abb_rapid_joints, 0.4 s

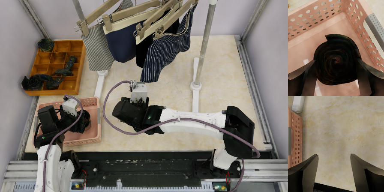R joints 72 93 71 -29 41 55, 212 52 159, 75 24 -62, 13 -96 -23, 56. L joints 17 34 17 -26 30 24, 214 292 79, 75 -30 -59, -37 -93 1, 61. Camera -159 -28 955, 48 3 -87, 0 -100 -4
T_ROB_R: MoveAbsJ [71.9,93.3,70.9,-29.5,40.8,55.1], vmax, fine, tool0;
T_ROB_R: g_MoveTo 55.8;
T_ROB_L: MoveAbsJ [16.6,34.3,17.4,-26.0,30.2,24.5], vmax, fine, tool0;
T_ROB_L: g_MoveTo 60.7;

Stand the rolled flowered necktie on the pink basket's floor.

T_ROB_R: g_MoveTo 56.4;
T_ROB_L: MoveAbsJ [17.4,34.5,13.4,-21.0,31.4,25.1], vmax, fine, tool0;
T_ROB_L: g_MoveTo 19.5;
